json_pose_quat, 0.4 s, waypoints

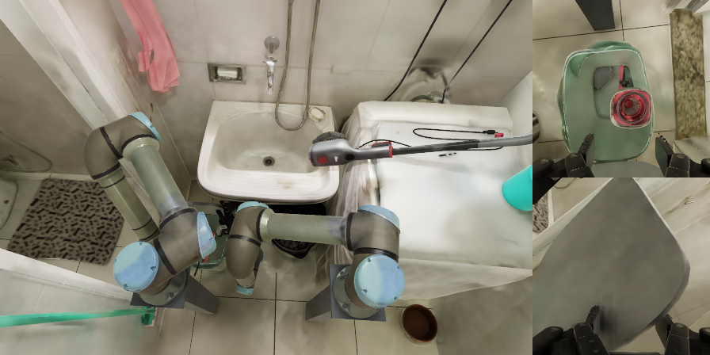R 417 227 518, 78 58 -24, 47 -29 83, 60. L 312 354 519, 3 -1 -100, 11 99 -1, 64. Camera -136 -25 1857, 48 2 -88, 6 -100 1
{"right": {"position": [0.417, 0.227, 0.518], "rotation": [0.120, 0.531, 0.584, 0.603], "gripper": 0.060}, "left": {"position": [0.312, 0.354, 0.519], "rotation": [0.017, 0.055, 0.998, -0.006], "gripper": 0.064}}

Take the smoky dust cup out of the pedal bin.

{"right": {"rotation": [0.121, 0.531, 0.583, 0.603]}, "left": {"position": [0.311, 0.338, 0.426], "rotation": [0.003, 0.062, 0.998, 0.011]}}
